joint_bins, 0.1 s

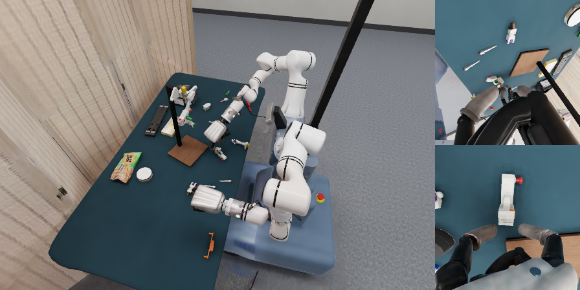R joints 36 -98 44 -102 -160 -20 23, 334 -15 71, 1 -1 -100, 45 89 0, 29, tips 14 94 120, 4 122 150, -8 77 94, -25 82 78, -43 76 77. L joints -15 -51 16 -107 88 95 6, 297 374 228, 30 -62 -72, 91 -4 41, 23, tips 18 96 115, 44 116 141, 34 76 79, 51 74 70, 61 81 51. Camera 133 785 1053, 15 -63 -76, -97 -24 0

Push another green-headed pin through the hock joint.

126 143 126 123 138 139 131 92 128 128 128 128 128 128 128 128 128 128 128 128 128 128 128 128 128 128 128 128 128 128 73 128 128 128 128 128 128 128 128 128 128 128 128 128 128 128
